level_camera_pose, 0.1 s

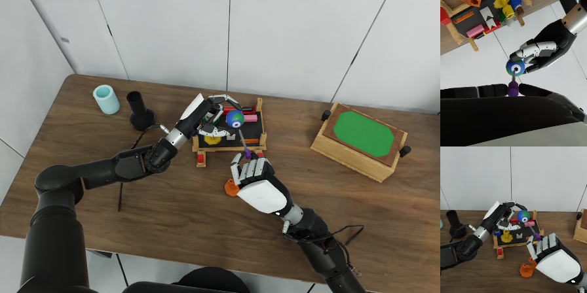R 69 627 326, -20 24 95, -87 -48 -7, 13, tips -53 137 168, -50 167 163, -39 119 98, -57 126 97, -77 128 95. L 42 654 442, 96 2 -29, 26 -54 80, 44, tips 58 122 172, 54 187 164, 41 124 102, 57 127 101, 77 129 98. Camera 846, 0 88 48, 100 0 0
R517657331480524595413452493013t500500500i500500500m500500500r500500500l500500500 L510663361596502471526446580044t500500500i500500500m500500500r500500500l500500500

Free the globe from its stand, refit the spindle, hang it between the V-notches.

R517657332480524595412452493000 L511663361596503472525445580000
